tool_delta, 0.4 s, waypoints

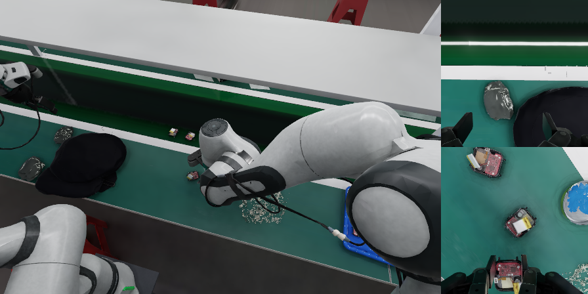R -4 807 382, 3 100 -1, 80 -2 59, 36. L -680 677 661, 8 96 28, 97 0 -26, 89. Camera 869, 0 81 58, 100 0 0

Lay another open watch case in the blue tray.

R395616495501503476464 L500500500500500500501
